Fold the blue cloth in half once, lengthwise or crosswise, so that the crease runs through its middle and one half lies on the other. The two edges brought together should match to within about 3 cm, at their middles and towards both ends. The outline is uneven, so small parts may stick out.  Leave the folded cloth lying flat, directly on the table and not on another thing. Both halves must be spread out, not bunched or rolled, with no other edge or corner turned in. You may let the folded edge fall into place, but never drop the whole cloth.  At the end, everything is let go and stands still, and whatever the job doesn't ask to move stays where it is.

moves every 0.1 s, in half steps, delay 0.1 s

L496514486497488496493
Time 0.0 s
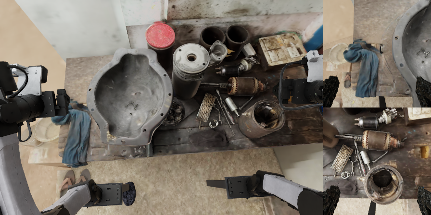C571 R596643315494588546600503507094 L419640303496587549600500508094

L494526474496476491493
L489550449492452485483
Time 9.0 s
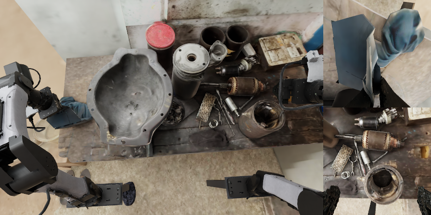C571 R596643315494588546600503507094 L400691315510599509451497587009

L494534549482488504492
L496544550484490505492
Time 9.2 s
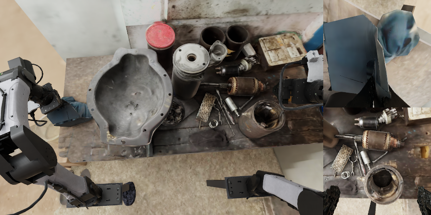C571 R596643315494588546600503507094 L399693318509599507450499587009

L495548547483490507492
L497550544485492506492
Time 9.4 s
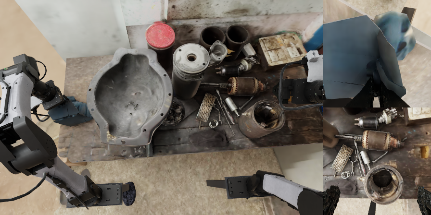C571 R596643315494588546600503507094 L398698323508600503449501586009

L499534531488494505492
L501530523491494504492
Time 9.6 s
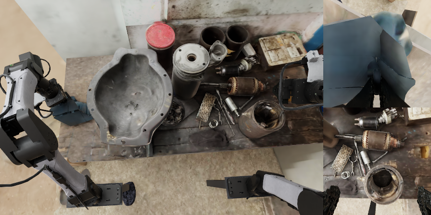C571 R596643315494588546600503507094 L397702326507600501449503586009

L503526520491494504492
L504530518491494504492
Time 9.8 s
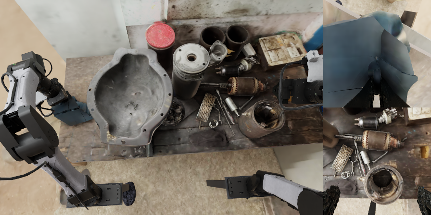C571 R596643315494588546600503507094 L396704327506600501448503585009

L508530515491496504492
L508526511489496503492
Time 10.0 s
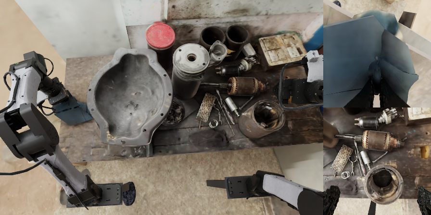C571 R596643315494588546600503507094 L396706329506600500448503585009

L506520510491496504492
L506518510491496504492
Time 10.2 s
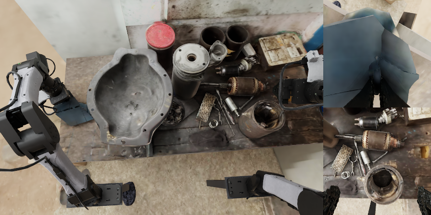C571 R596643315494588546600503507094 L396708330505600500448503585009

L507518508491496504492
L507518508489496503492
